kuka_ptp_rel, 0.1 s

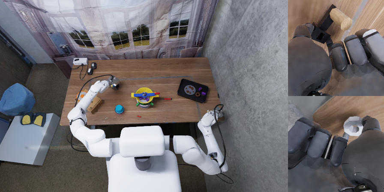R joints -92 -42 19 -118 -40 -59 28, 333 -608 48, 0 0 -100, -29 96 0, 39, tips -53 -144 231, -52 -196 233, -17 -148 130, 6 -146 128, 25 -145 122. L joints 6 48 67 -71 46 -18 -13, 640 231 44, 11 29 -95, 94 -35 0, 32, tips -79 145 219, -81 188 220, -37 148 124, -17 150 123, 3 155 118. Camera -130 -5 1335, 46 -2 -89, -5 -100 -1

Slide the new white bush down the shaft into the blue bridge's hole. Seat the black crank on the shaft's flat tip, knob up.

R: PTP_REL {A1 -0.26, A2 -0.14, A3 0.15, A4 -0.41, A5 -0.05, A6 0.12, A7 0.13}
R: GRIP(0.0)
L: GRIP(0.0)
